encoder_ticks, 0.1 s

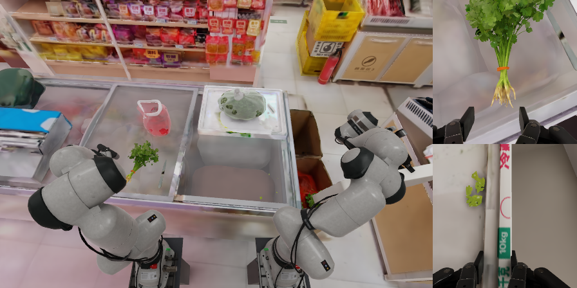R joints -61 46 35 -84 -88 61 51, 306 -869 338, -86 -49 -14, -20 8 98, 37. L joints 43 -1 -7 -149 -30 151 91, 385 550 169, 23 -13 -97, -50 -87 0, 61. Camera -151 -2 1255, 55 1 -83, 0 -100 -1
1352,2570,2441,1093,1051,2747,2627,37,2543,2034,1964,349,1710,3770,3089,61

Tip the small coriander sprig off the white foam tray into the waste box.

1395,2587,2432,1117,1021,2724,2613,0,2543,2034,1964,349,1710,3770,3089,62
